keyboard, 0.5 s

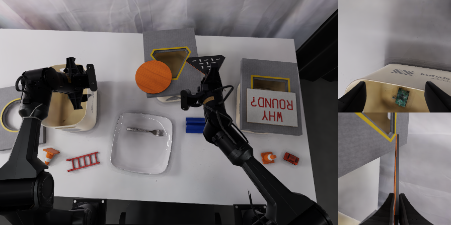R 124 610 308, 5 46 89, -3 -89 46, 5. L -297 671 302, 9 93 36, 11 35 -93, 67. Camera 859, -1 96 29, 100 1 0

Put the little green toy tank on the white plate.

R> x5 L> a51 r13 w33 i6 q4 j1
